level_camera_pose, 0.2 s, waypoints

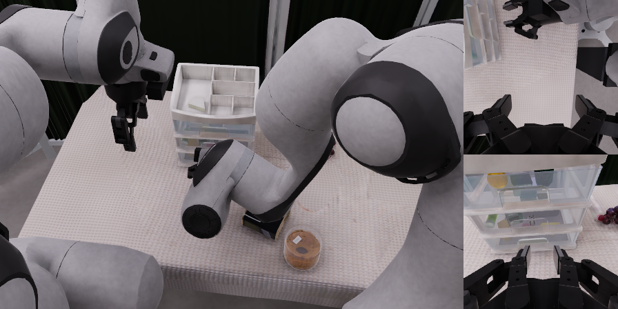R -29 801 607, 6 58 81, 99 5 -12, 32. L -189 601 544, -2 100 -3, -11 -3 -99, 85. Camera 910, 0 78 63, 100 0 0
R493700402506558581599505488032 L453650386498600497489497401085

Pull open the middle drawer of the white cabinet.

R491700403506556583599505490032
